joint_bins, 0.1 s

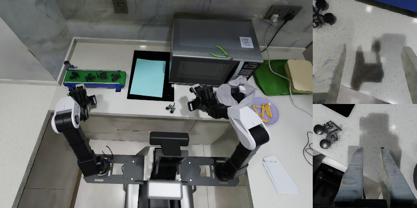R joints 25 106 -49 -8 0 1, 362 -152 123, 59 28 -75, 42 -91 -1, 23. L joints 17 117 -33 -41 -2 -1, 382 456 86, 74 21 -64, 27 -96 0, 65. Camera -105 49 970, 46 0 -89, 3 -100 2

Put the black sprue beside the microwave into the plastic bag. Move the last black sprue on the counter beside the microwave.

132 131 128 126 127 128 61 134 131 122 132 128 128 164
